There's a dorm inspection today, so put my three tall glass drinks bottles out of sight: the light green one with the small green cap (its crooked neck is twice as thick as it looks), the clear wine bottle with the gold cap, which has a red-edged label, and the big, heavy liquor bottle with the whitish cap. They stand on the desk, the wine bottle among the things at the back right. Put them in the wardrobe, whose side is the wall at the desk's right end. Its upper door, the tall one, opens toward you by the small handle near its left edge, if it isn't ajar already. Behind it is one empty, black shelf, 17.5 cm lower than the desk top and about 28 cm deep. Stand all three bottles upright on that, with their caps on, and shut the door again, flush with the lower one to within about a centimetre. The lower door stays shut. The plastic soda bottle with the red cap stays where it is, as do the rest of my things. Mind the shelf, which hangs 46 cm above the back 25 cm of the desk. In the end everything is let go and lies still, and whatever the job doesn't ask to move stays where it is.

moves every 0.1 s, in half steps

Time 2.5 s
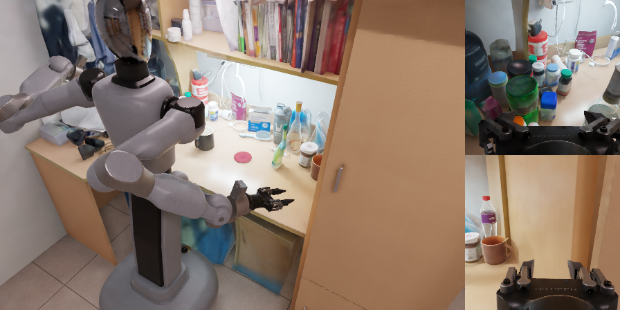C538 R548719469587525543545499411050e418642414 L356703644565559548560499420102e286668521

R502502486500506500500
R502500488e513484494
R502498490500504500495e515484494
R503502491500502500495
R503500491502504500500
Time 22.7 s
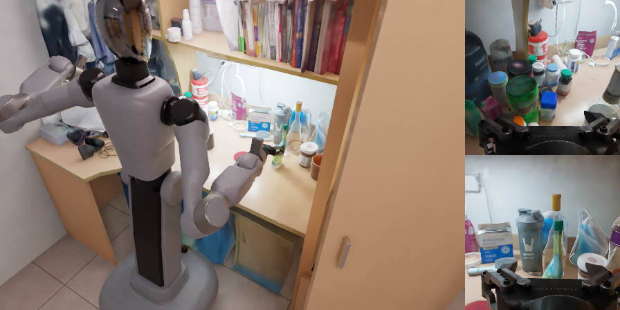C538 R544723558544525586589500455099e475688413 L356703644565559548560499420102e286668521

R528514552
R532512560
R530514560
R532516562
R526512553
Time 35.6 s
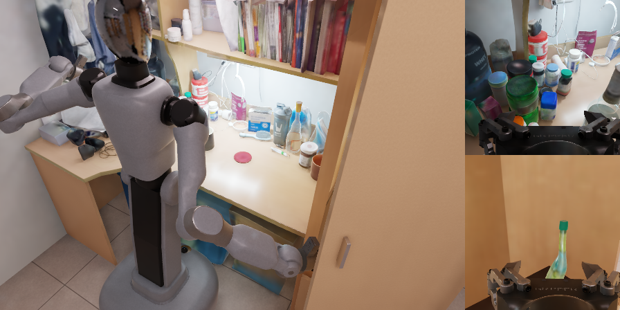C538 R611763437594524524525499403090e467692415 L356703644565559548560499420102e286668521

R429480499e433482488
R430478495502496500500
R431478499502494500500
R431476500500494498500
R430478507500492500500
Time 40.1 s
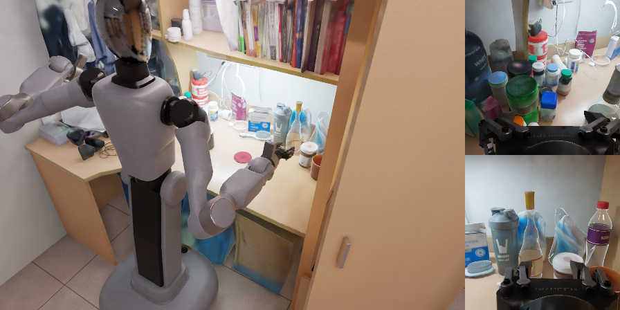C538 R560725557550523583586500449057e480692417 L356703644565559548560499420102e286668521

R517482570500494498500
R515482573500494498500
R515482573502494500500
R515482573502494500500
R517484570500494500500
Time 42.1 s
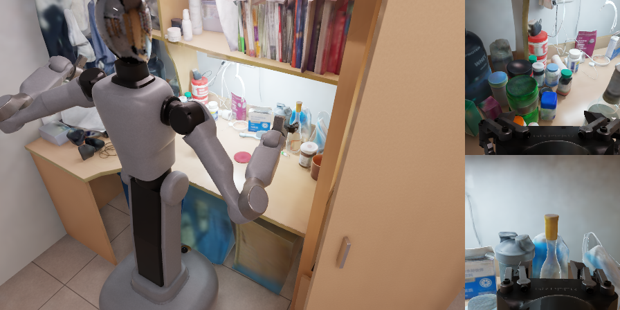C538 R568717592542522588590499457057e507706442 L356703644565559548560499420102e286668521

hold
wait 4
R514506526
R528512552
R533514558
R532516560
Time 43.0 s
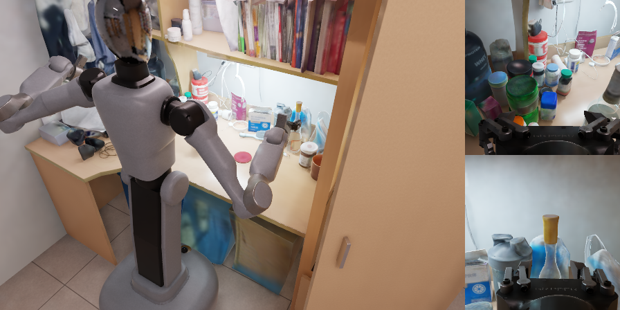C538 R573720602542522588590499457057e511709450 L356703644565559548560499420102e286668521

R532518562
R526514551
R520510537
R515510534
R513510534
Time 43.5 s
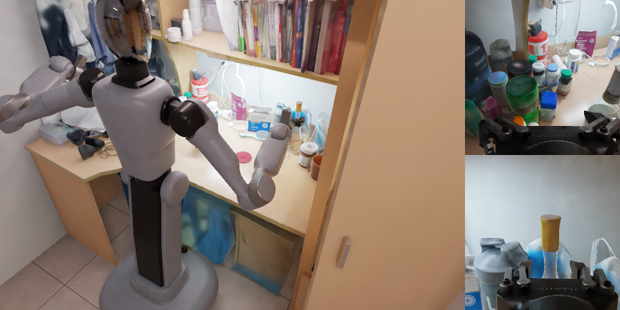C538 R579722613542522588590499457057e515712462 L356703644565559548560499420102e286668521

R513510534
R507506521500500502460
R501504508500500502460
R498502502498498500460
R498502500498498500474
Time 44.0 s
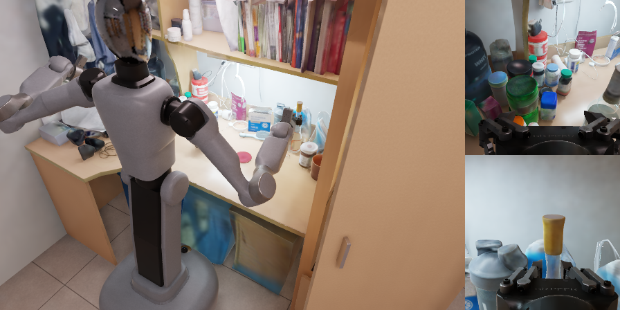C538 R580723616542522588590499457026e516713467 L356703644565559548560499420102e286668521

R498502500500500500476e494506503
R500502500500500500476e492508503
R500502500500500500476
R495466491
R489430481
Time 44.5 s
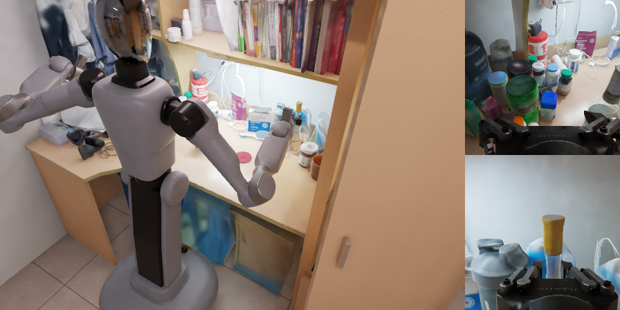C538 R579722615542525587590500457025e516713466 L356703644565559548560499420102e286668521

R494434489
R500452500505500495490
R502482502
R500482502
R500482502
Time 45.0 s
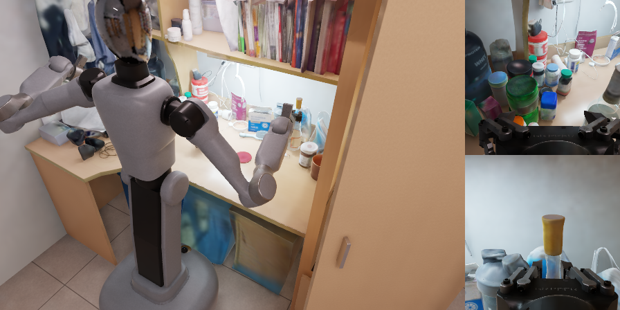C538 R579717614542524588590499457025e516712465 L356703644565559548560499420102e286668521

R500482502
R502486502
R502490502
R500494502
R500494502
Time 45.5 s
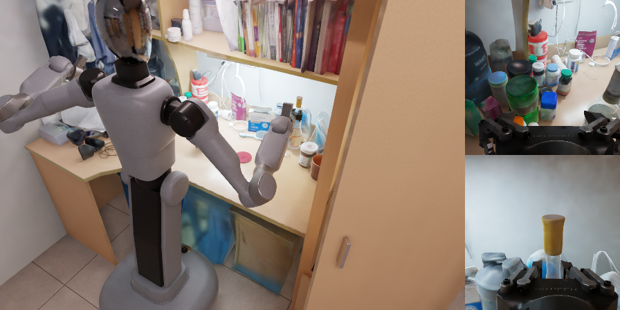C538 R579715614542523588590499457025e516712465 L356703644565559548560499420102e286668521

hold
hold
hold
hold
R484500474
R468500450500502500490
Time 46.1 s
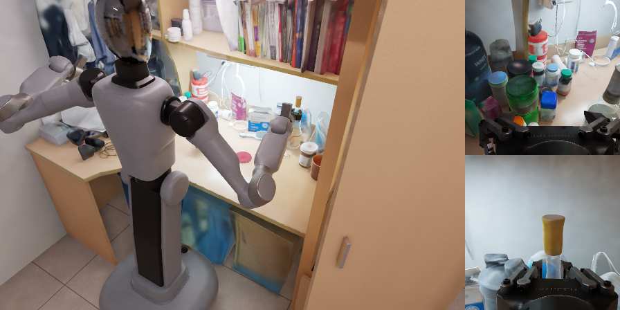C538 R577714611542522588590499457025e515712462 L356703644565559548560499420102e286668521

R462506435498504500490
R473504458
R473502458500502500490
R467500444
R460506435498504500490e471476430
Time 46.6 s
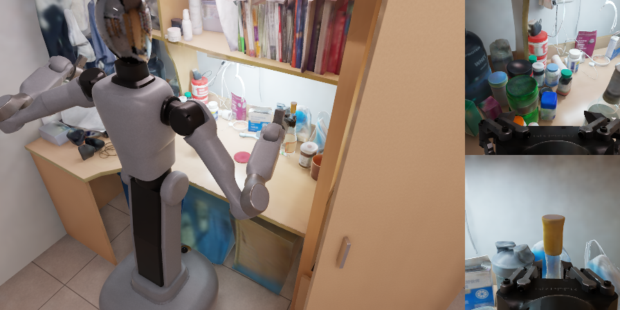C538 R569714598545522586589500454025e508710448 L356703644565559548560499420102e286668521

R471504454
R471504454
R470502440500504500490
R467506432
R474506451
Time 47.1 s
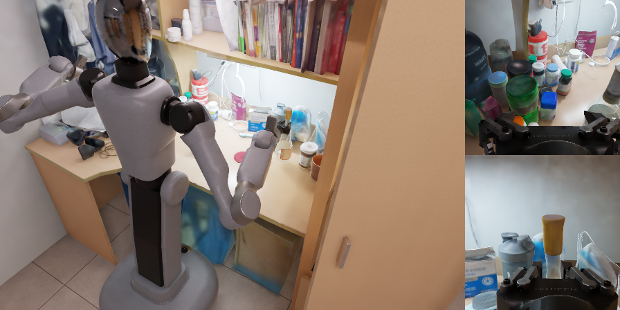C538 R562714584547522585588499452025e499704434 L356703644565559548560499420102e286668521

R480506448498502500490
R480504436500504500490
R477506429498504500490
R484506448
R488504447498504500490
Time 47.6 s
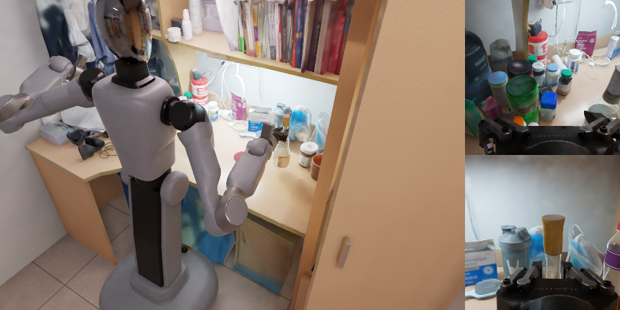C538 R558714570550522584586499449025e487698423 L356703644565559548560499420102e286668521

R488504435e431476460
R486508423498504502490
R491506443
R491506445
R488504435500502500490
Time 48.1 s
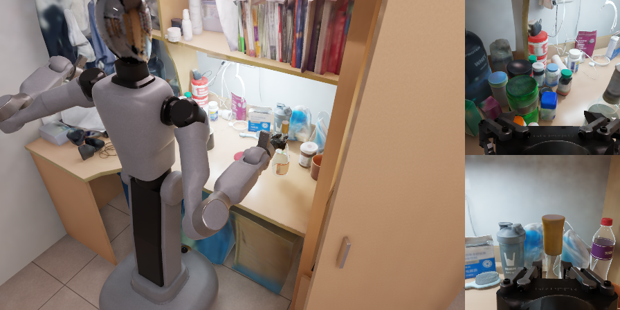C538 R555714555551522583585499448025e472692415 L356703644565559548560499420102e286668521

R492508422
R491508445498504502490
R493506444
R488504435500504500490
R490508423498506500490
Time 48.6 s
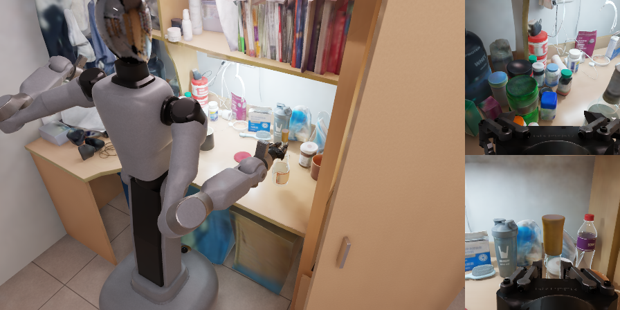C538 R553714539553521582584499446025e456683410 L356703644565559548560499420102e286668521

R491510443
R493506444
R492504432498504502490
R493510418496508503490e433456498
R495510440
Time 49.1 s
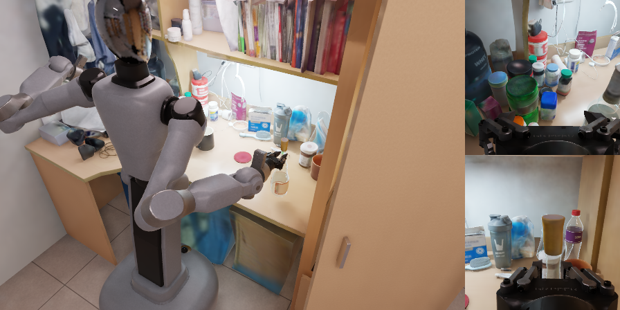C538 R550714524555522580583499444026e442673408 L356703644565559548560499420102e286668521

R495508442
R492506432500504502490
R491510418498506502490
R494510438e485440492
R497510440498506502490e493436491
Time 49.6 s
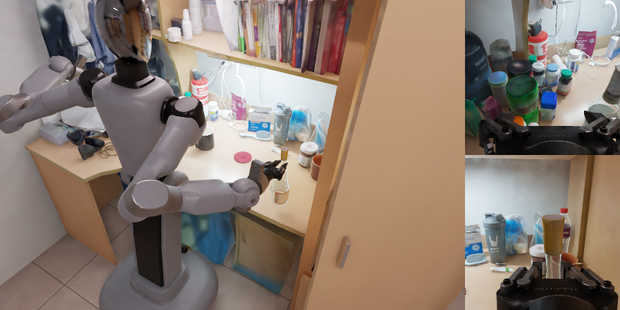C538 R548713509557521579581499442026e433663408 L356703644565559548560499420102e286668521

R490510433
R489512419496504503490
R496510436498506502490
R496508438498506502490e488460502
R491506431e488456502
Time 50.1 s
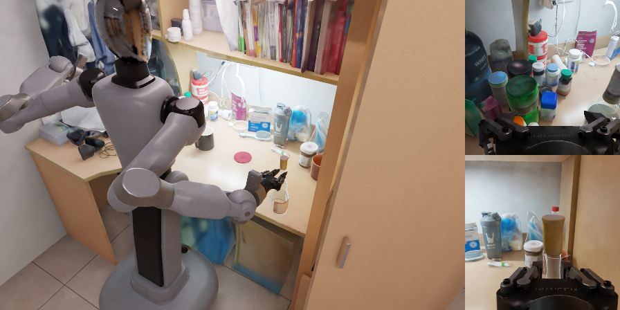C538 R546713495558521578580499440026e428654409 L356703644565559548560499420102e286668521

R491514416496506503490
R496510436498506502490
R500510437498506502490
R503512429498506502490
R505516414498508502490
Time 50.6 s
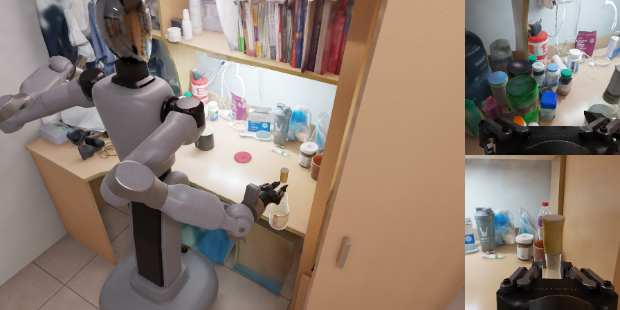C538 R545715479561522576578499438026e425650410 L356703644565559548560499420102e286668521

R502512435498506502490
R511518438498508502490
R518522432500508500490
R523528424500510500490
R516522445498508502490
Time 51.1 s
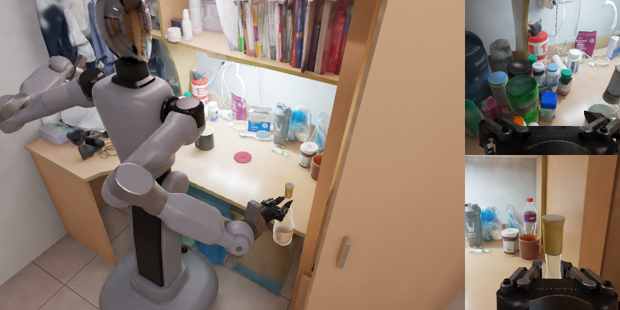C538 R548719464565522573575499434026e426652410 L356703644565559548560499420102e286668521

R523526450498508502490
R532532446500508502490
R539538437500510502490
R525530454500508502490
R530530459500508502490
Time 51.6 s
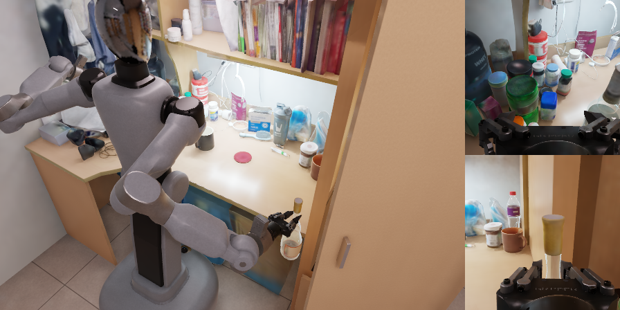C538 R555726452569522569571499429026e430657409 L356703644565559548560499420102e286668521

R540538457500510502490
R548544454500512502490
R533534465500508502490
R538534468500508502490
R547540466500510500490
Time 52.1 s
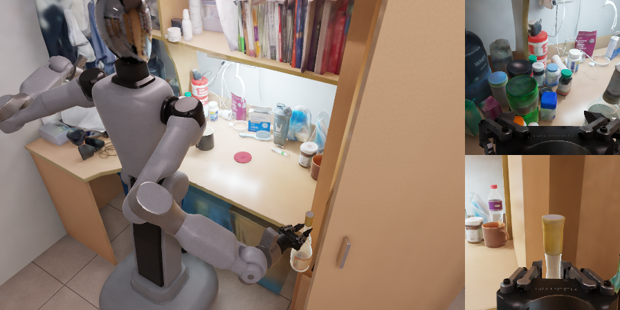C538 R565734444574522564565499424026e438665407 L356703644565559548560499420102e286668521

R555544465500510500490
R538534474498508502490
R543532479498508502490
R552538486500506502490
R563540490500506502490
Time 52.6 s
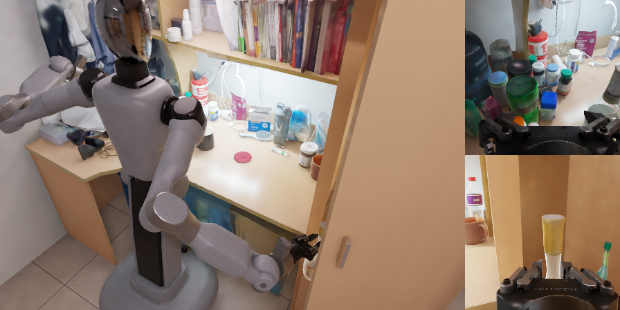C538 R578743440578522559561499421026e447674408 L356703644565559548560499420102e286668521

R547530489500506502490
R546526499e531532507
R556528508498504502490e540536510
R569524516500506500490
R548518511
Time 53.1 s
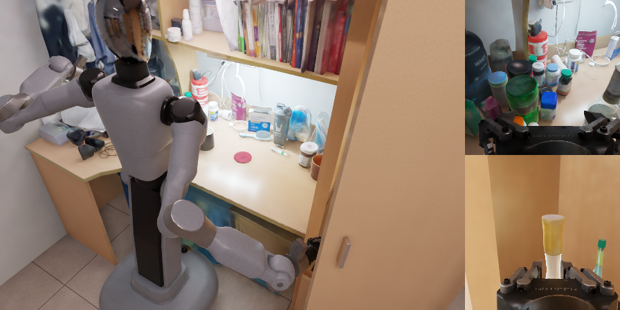C538 R592749443580522556558499419026e458683410 L356703644565559548560499420102e286668521

R541518518
R552520524
R562516537
R544512526
R542514524
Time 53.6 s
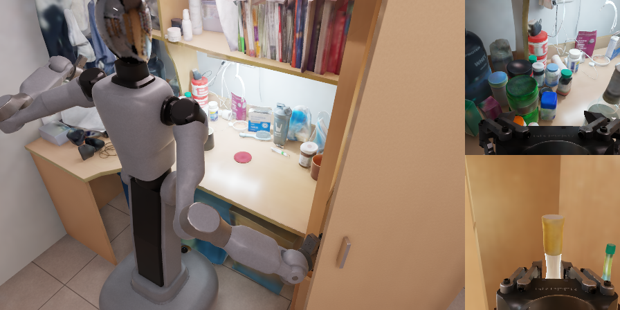C538 R603752450580522556558499418026e468688412 L356703644565559548560499420102e286668521

R551518529
R559514540
R561512539
R560516535
R560516537
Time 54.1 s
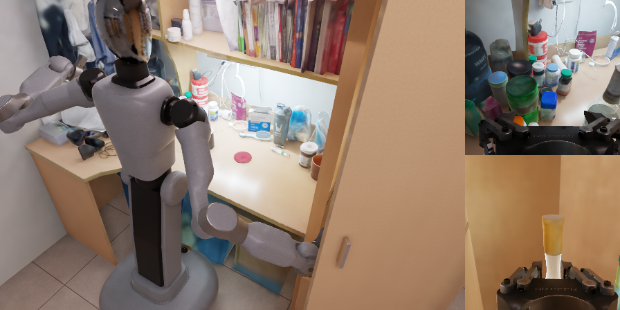C538 R618755460580522556558500418026e481693417 L356703644565559548560499420102e286668521

R560516537
R560514537
R560514537498498500490
R560514537
R558514534e551524545
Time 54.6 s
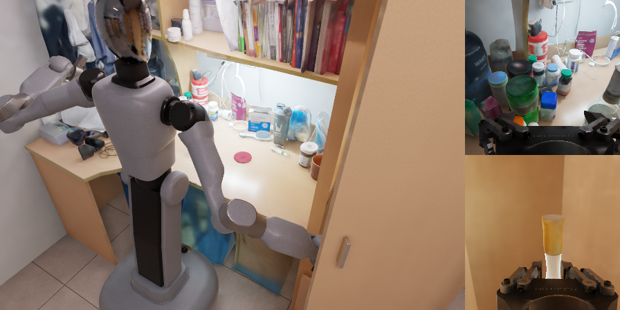C538 R632759471579522557559499419026e495698426 L356703644565559548560499420102e286668521

R551512529e543522542
R539506518
R528514512
R519524507
R515524504
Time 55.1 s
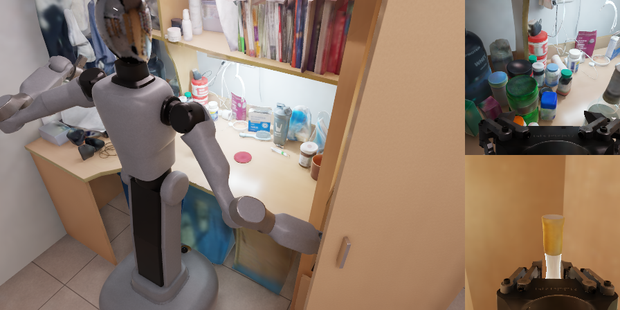C538 R640763476579522557559499419026e502702434 L356703644565559548560499420102e286668521

R514518502
R514512500
R512510500
R510508498
R508508499
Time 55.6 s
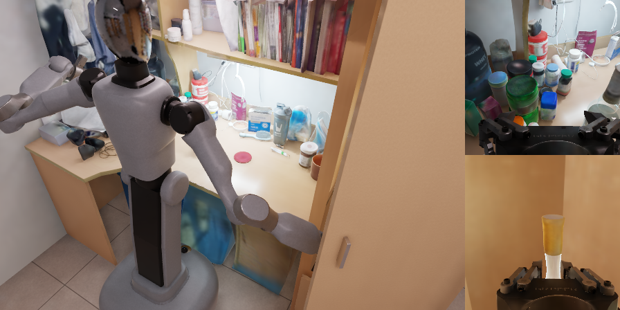C538 R642766478579522557559499419026e505704438 L356703644565559548560499420102e286668521

R508508499
R510508498
R508504497
R503504493
R501504494
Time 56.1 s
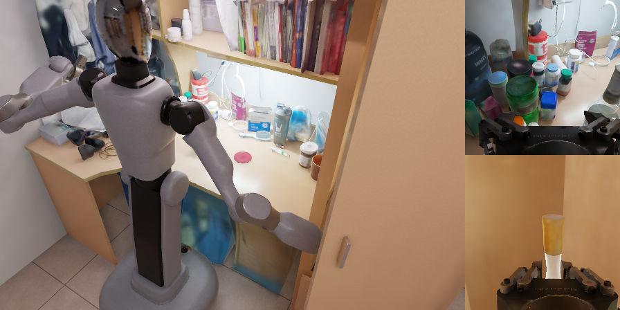C538 R643767479579522557559499419026e507705440 L356703644565559548560499420102e286668521

R501504494
R499504494
R499502496
R499502496
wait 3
R500502500500500500536
R500502500500500500536
